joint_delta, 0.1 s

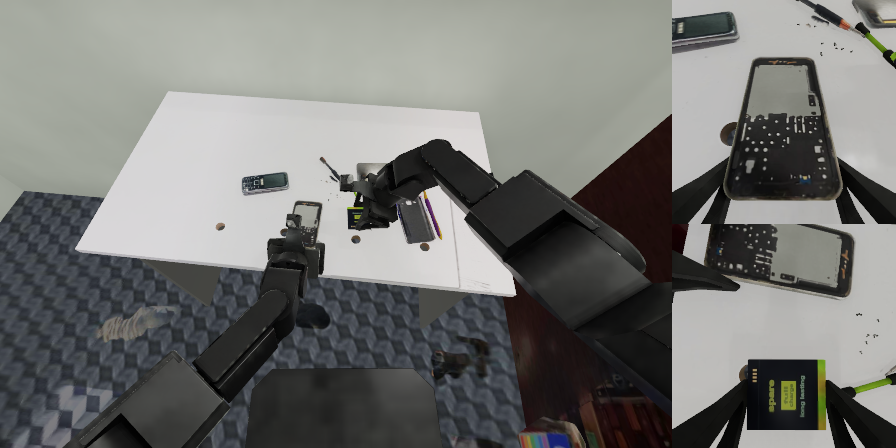R joints -41 9 41 -45 -1 66 26, 579 -30 45, -1 50 -87, 100 1 -1, 58. L joints 3 -12 -40 81 20 30 -22, 523 103 16, 78 -8 -62, -10 -99 0, 72. Torso joints 20. Base. Camera 220 27 632, 50 0 -87, 0 -100 0

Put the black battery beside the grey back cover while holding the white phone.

R469509537551549511405496 L500500500500500500500496 B500500500
